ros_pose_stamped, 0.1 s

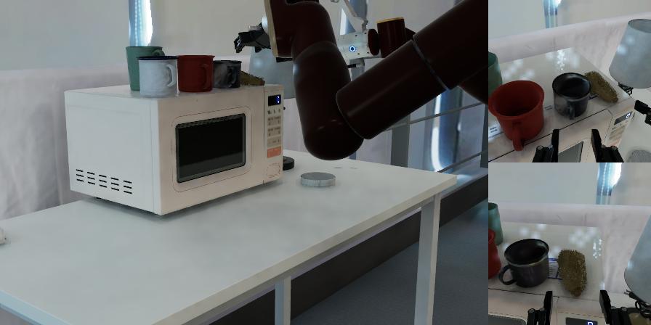R 657 -181 331, 97 13 -18, 14 -99 1, 57. L 640 -9 361, 82 -45 -34, -48 -88 1, 39. Camera -225 1095 407, 61 -76 -21, -78 -62 0
right_pose: {position: {x: 0.6569, y: -0.1814, z: 0.3312}, orientation: {x: -0.766, y: -0.056, z: -0.639, w: 0.040}}
right_gripper: {position: 0.0572}
left_pose: {position: {x: 0.6404, y: -0.0090, z: 0.3609}, orientation: {x: 0.794, y: -0.202, z: 0.554, w: 0.144}}
left_gripper: {position: 0.0392}

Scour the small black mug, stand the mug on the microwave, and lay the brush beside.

finished: true
